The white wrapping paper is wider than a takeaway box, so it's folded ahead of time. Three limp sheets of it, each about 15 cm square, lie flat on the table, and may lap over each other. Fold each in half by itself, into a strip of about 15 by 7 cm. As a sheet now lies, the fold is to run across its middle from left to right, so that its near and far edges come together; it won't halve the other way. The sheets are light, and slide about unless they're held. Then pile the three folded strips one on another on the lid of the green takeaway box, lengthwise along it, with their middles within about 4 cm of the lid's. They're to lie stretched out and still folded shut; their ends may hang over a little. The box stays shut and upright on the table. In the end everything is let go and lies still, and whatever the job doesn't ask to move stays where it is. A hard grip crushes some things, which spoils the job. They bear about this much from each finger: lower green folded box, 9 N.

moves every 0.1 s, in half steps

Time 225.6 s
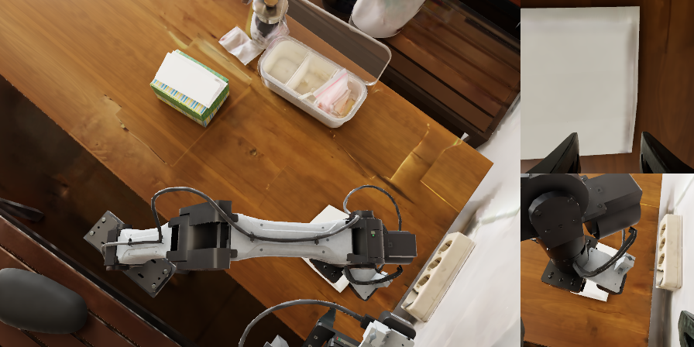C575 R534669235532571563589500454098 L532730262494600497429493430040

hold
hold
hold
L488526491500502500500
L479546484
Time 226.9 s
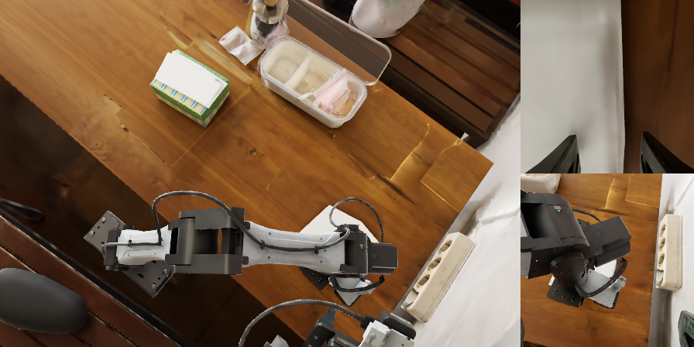C575 R534669235532571563589500454098 L527745259490599497428491431040

L507500501500500491500
L505506501501500493500
L505510501501500493500
L505510501501500493500
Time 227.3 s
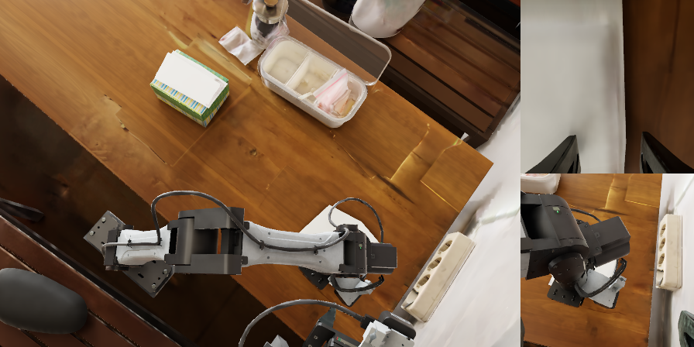C575 R534669235532571563589500454098 L527745259491600496428491431040

L505510501499500494500
L505510501
L504510500
L505510501
L505510501
L505510501
L505510501
L504508500500500496485
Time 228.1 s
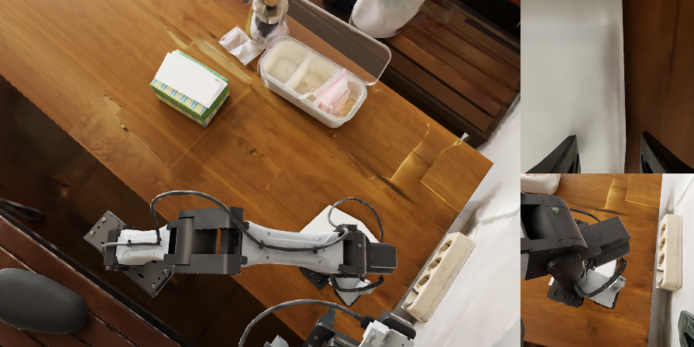C575 R534669235532571563589500454098 L527745259491600496428491431040

L504506500499500494485
L502506499500500496466
L497504499499500498474
L499504503501500497491
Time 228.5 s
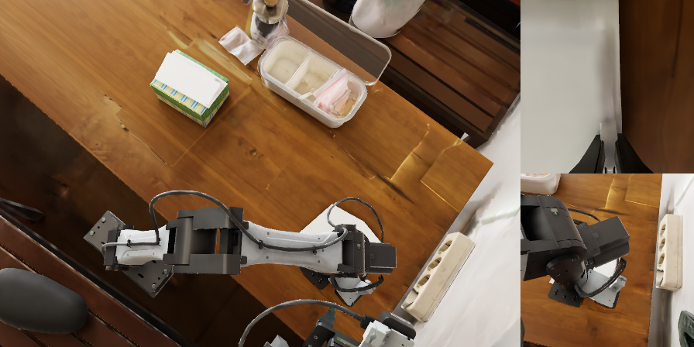C575 R534669235532571563589500454098 L528745259493600496428492431008

L501504502501500497492
L501504502501500497492
L495470499501500495492
L488438495502500492492
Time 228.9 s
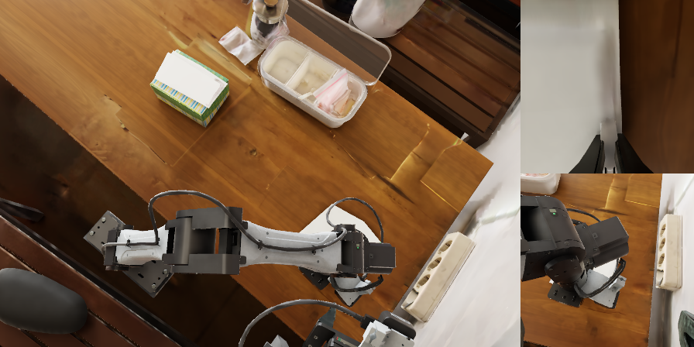C575 R534669235532571563589500454098 L527745259494600496428493431008

L483406494505500488492
L483376491505500485492
L486378499507500484492
L489398509508500486492
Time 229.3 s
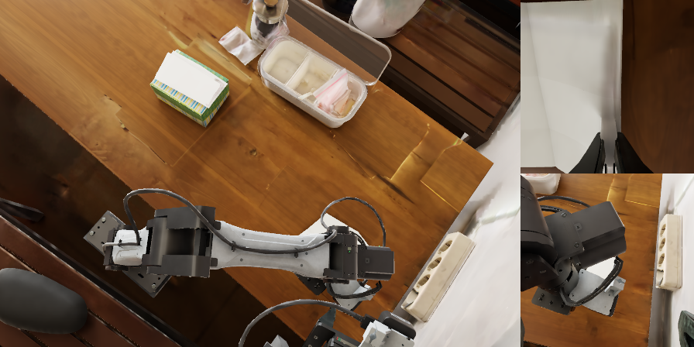C575 R534669235532571563589500454098 L526732257500600496428497431008

L515430535509498488492
L541450555509498488492
L539462549509500488492
L544492560508500491492
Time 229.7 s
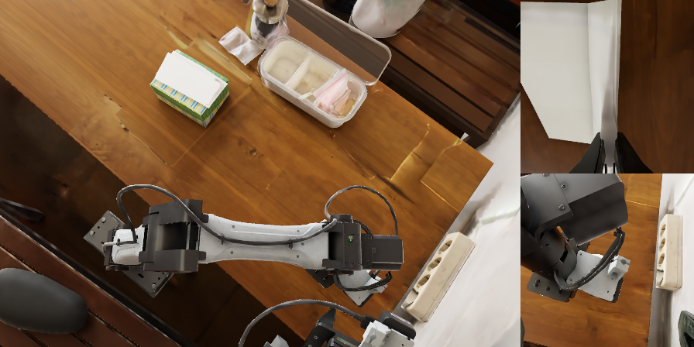C575 R534669235532571563589500454098 L531724261507600498429503430008

L543518563510504494492
L552532563509504495492
L555536561508504493492
L548534551508504493492
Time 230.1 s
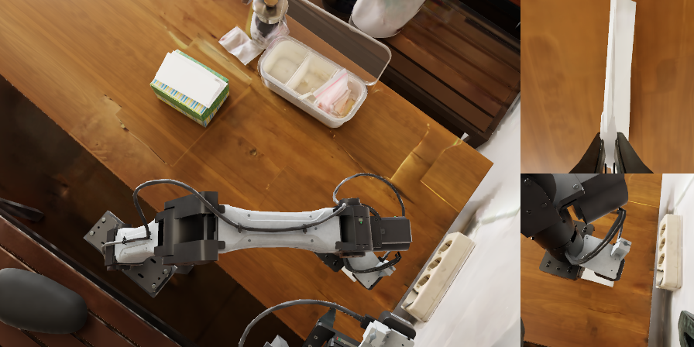C575 R534669235532571563589500454098 L537728269509600499430506429008

L535546542505504497492
L523554528505506501492
L516548521503506501492
L515526514503504498526
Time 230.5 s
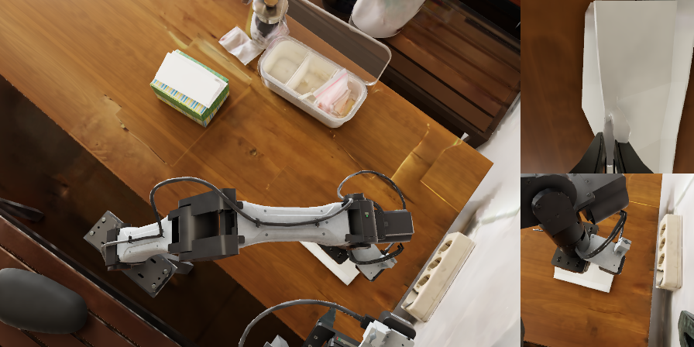C575 R534669235532571563589500454098 L540737272507600500429505430008

L515516514504504495526
L518518499502502496531
L522522485503502498513
L522522478503502501507
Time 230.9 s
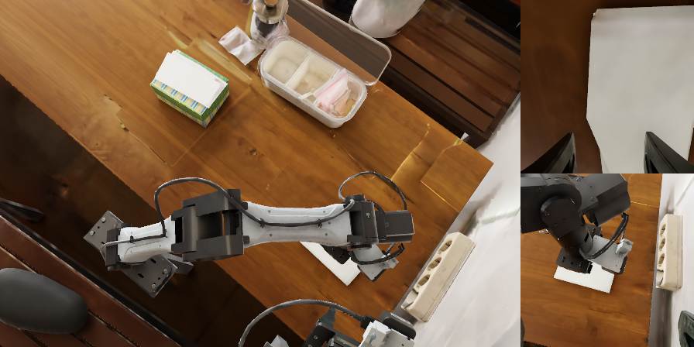C575 R534669235532571563589500454098 L542739272509600500429506430045

L523510480
L521506488
L512506500
L508510507
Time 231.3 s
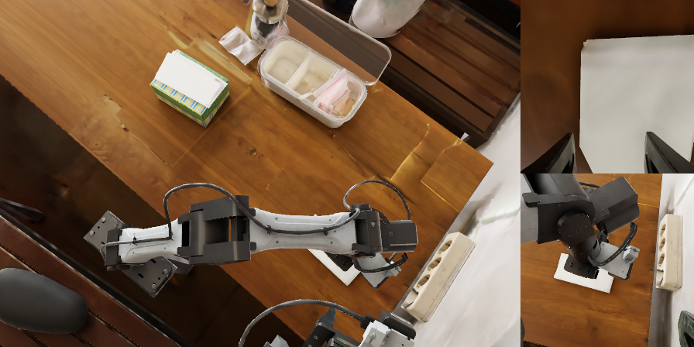C575 R534669235532571563589500454098 L544742268508600500428506431045

L508516507
L504522507
L501526506
L499524507
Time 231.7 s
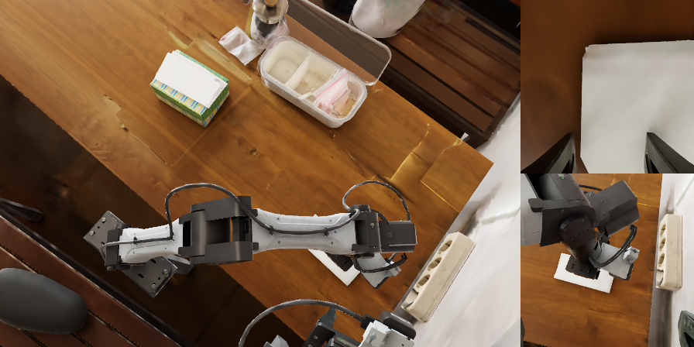C575 R534669235532571563589500454098 L544744268509600500428506431045

L502518508
L502514508
L499514507504498500487
L499514507503498501487
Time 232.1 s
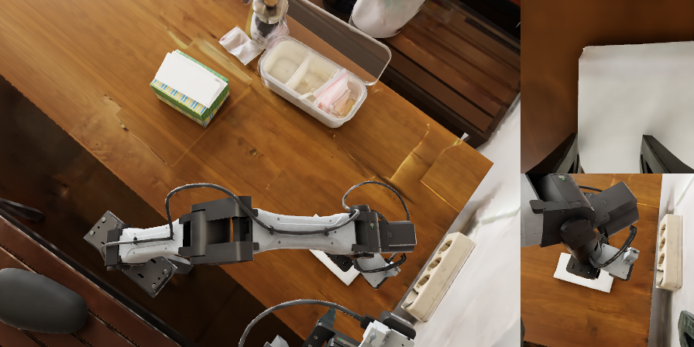C575 R534669235532571563589500454098 L544744268509600499428506431040

L500514509504498500493
L501512511
L501512513507498501500
L500512512
L501512511504500500484
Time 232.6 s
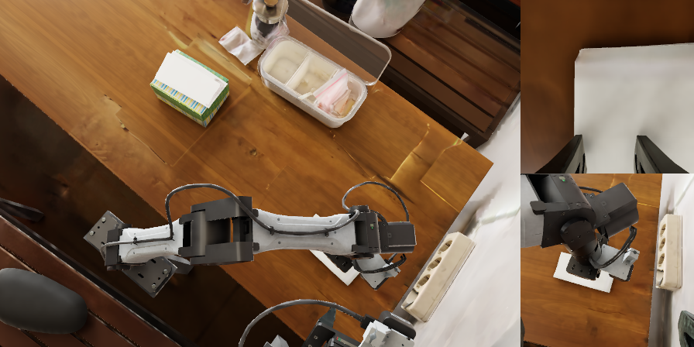C575 R534669235532571563589500454098 L544745268509600498428505431029

L501512511504500500484
L500512512504500500491
L494512510
L495510507
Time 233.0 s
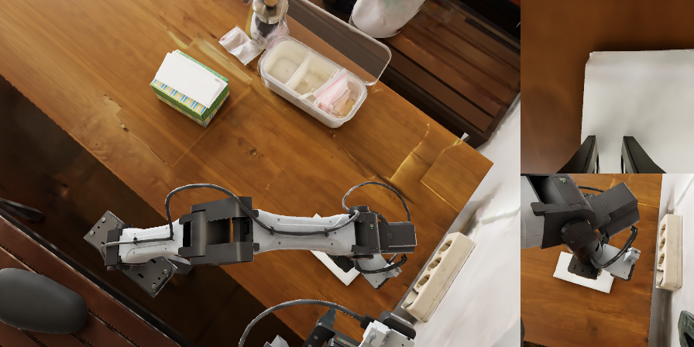C575 R534669235532571563589500454098 L545745268511599499428507431017

L494510506
L494510506505500504482
L494510506504500502482
L491512505503500505488
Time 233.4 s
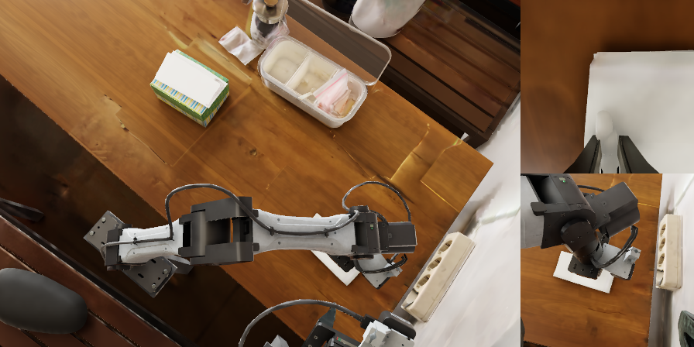C575 R534669235532571563589500454098 L546745268511599500428508431012

L492512507503500505488
L492512507502500503488
L492512507
L491512505
L491512505
L491512505
L490512506
L490512506
L490512506
L490512506
L491486505
L491460505
L479420519503498505490
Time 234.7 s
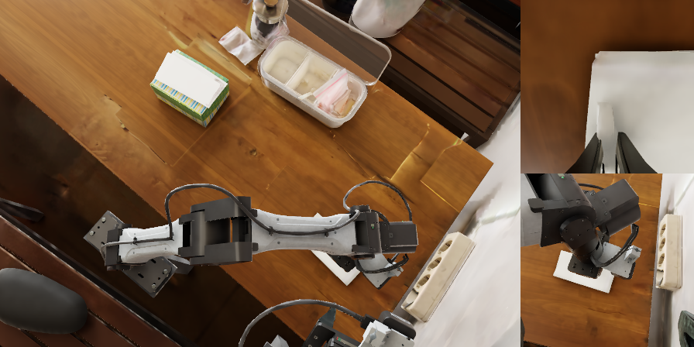C575 R534669235532571563589500454098 L546743268511599500429508430010

L464388534503496505489
L443366549505494504492
L440340564505494497492
L457362550505496493492
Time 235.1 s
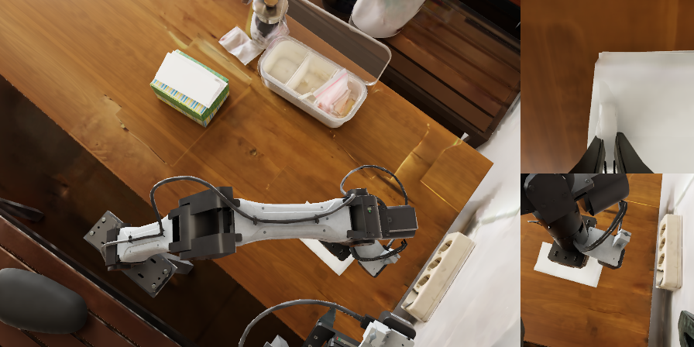C575 R534669235532571563589500454098 L539730275507600502432506427009

L446378554504498495492
L432398559504498500492
L424408564
L421410568504498500492
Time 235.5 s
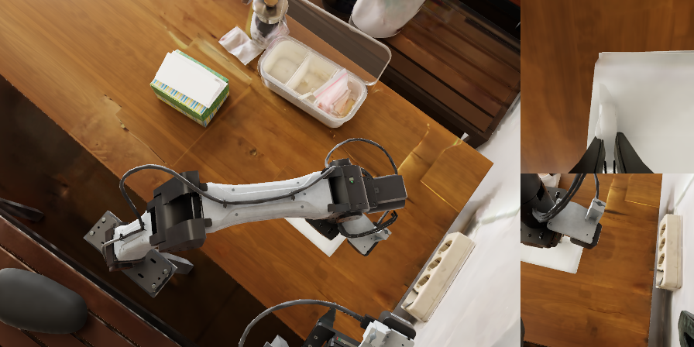C575 R534669235532571563589500454098 L531718284507600503435507425009

L424418564
L447440540
L445448536502504499492
L441450543502502499492
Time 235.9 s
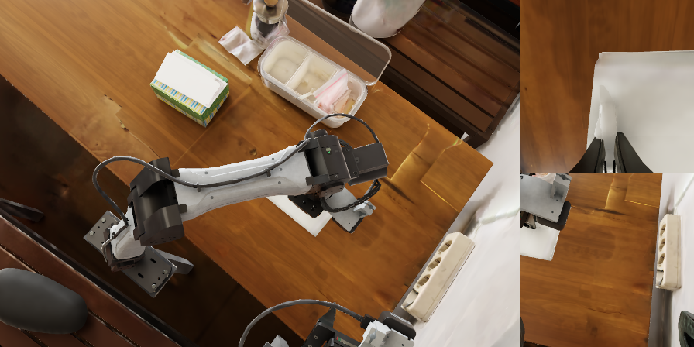C575 R534669235532571563589500454098 L524712292506600504437507423009

L429444554
L446446542
L445446541504502495492
L440452541
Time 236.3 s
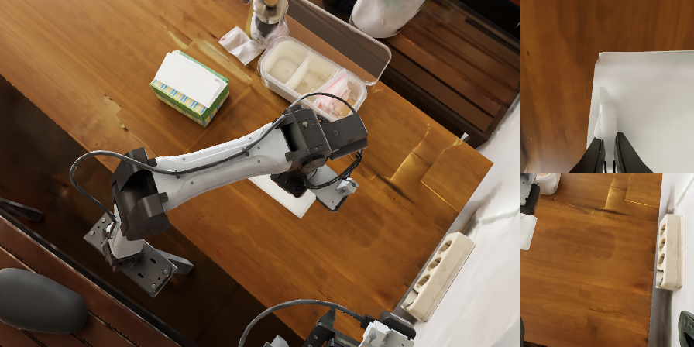C575 R534669235532571563589500454098 L516709301506600504439507421009

L429454550503502498492
L444456539
L445458541
L440462541503504498492
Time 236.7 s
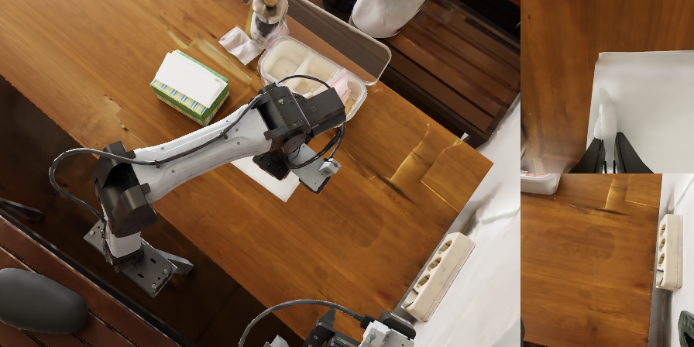C575 R534669235532571563589500454098 L507706309505600505440507420009

L431462549
L443462537
L443462537502504496492
L439466539502504496492
